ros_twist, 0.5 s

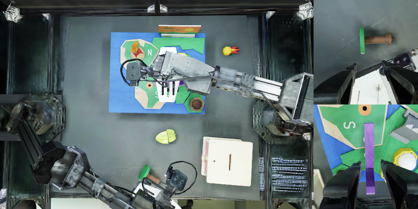R 120 -41 178, 0 -1 -100, 100 -3 1, 28. L -231 23 131, 15 19 -97, -56 -79 -24, 37. Camera 6 -14 861, 5 2 -100, 0 -100 -2

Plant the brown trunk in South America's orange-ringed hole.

right_twist: {linear: {x: 0.000, y: 0.000, z: 0.000}, angular: {x: 0.00, y: 0.00, z: 0.00}}
right_gripper: {position: 0.027}
left_twist: {linear: {x: 0.006, y: 0.009, z: -0.022}, angular: {x: 0.00, y: 0.00, z: 0.00}}
left_gripper: {position: 0.037}
